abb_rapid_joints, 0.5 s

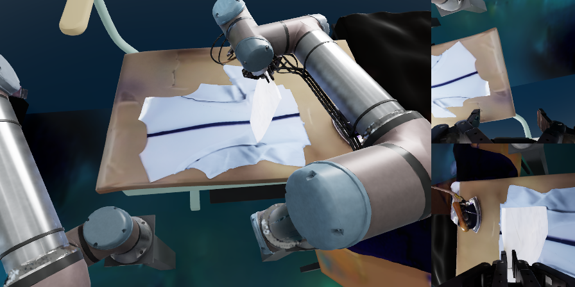R joints 103 -96 103 -95 -119 9, 426 -205 314, 9 -48 -87, -7 87 -49, 9. L joints 115 -121 104 -96 -108 37, 295 498 463, 48 -13 -87, 26 97 0, 88. Camera -177 8 958, 49 -2 -87, -7 -100 -1
T_ROB_R: MoveAbsJ [102.9,-96.0,103.2,-95.4,-119.2,8.8], vmax, fine, tool0;
T_ROB_R: g_MoveTo 9.4;
T_ROB_L: MoveAbsJ [115.4,-120.7,103.8,-96.3,-108.4,37.1], vmax, fine, tool0;
T_ROB_L: g_MoveTo 87.6;

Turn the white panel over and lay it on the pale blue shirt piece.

T_ROB_R: MoveAbsJ [107.5,-95.9,105.0,-94.4,-121.5,8.9], vmax, fine, tool0;
T_ROB_R: g_MoveTo 0.4;
T_ROB_L: MoveAbsJ [115.8,-120.6,103.6,-96.1,-108.6,37.7], vmax, fine, tool0;
